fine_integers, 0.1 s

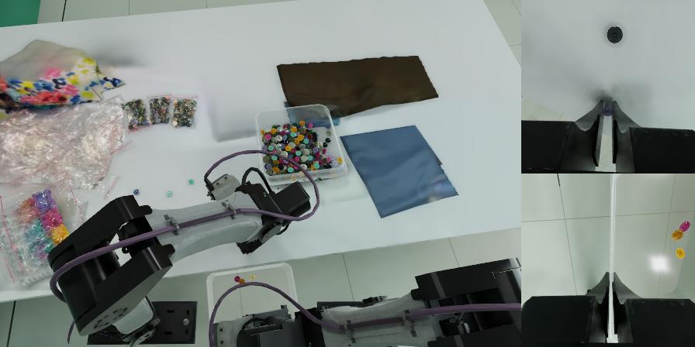R -2 -16 252, 12 47 -87, 98 10 18, 2. L 171 23 302, 27 23 -94, 62 -78 -2, 9. Camera -22 6 1080, 41 -1 -91, 0 -100 2
-247,-1588,25182,-18583,-21458,-6552,217,17128,2260,30160,-28025,-9674,-5025,918

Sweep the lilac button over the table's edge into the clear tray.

113,-1556,25278,-18719,-21517,-6839,0,13018,456,30076,-28564,-8493,-4458,1024
